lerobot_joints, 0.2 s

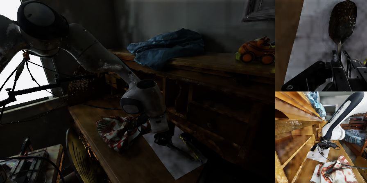R joints 46 48 -38 -113 70 159 24, 646 40 26, 30 -1 -95, 88 40 27, 8. Camera 369 -393 521, 28 88 -39, 94 -33 -7
{"j1.pos": 46.0, "j2.pos": 48.3, "j3.pos": -38.5, "j4.pos": -112.8, "j5.pos": 70.3, "j6.pos": 159.4, "j7.pos": 24.0, "grip.pos": 10}

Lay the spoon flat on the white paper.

{"j1.pos": 44.3, "j2.pos": 48.2, "j3.pos": -36.4, "j4.pos": -112.3, "j5.pos": 73.8, "j6.pos": 161.5, "j7.pos": 20.7, "grip.pos": 0}
